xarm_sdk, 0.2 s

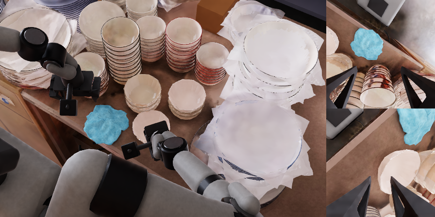R 354 -65 66, 25 34 -91, 55 72 42, 39. L 311 171 171, -1 0 -100, -53 85 1, 90. Camera -39 -335 1066, 43 27 -86, 53 -85 0
right.set_servo_cartesian([353.7, -64.6, 65.7, 154.9, -0.6, 142.9])
right.set_gripper_position(366)
left.set_servo_cartesian([310.7, 170.9, 171.1, 179.6, -0.5, -148.1])
left.set_gripper_position(845)

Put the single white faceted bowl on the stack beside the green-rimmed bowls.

right.set_servo_cartesian([358.1, -64.1, 59.8, 154.4, 0.1, 142.4])
right.set_gripper_position(378)
left.set_servo_cartesian([310.5, 170.8, 171.0, 179.7, -0.5, -148.0])
left.set_gripper_position(843)
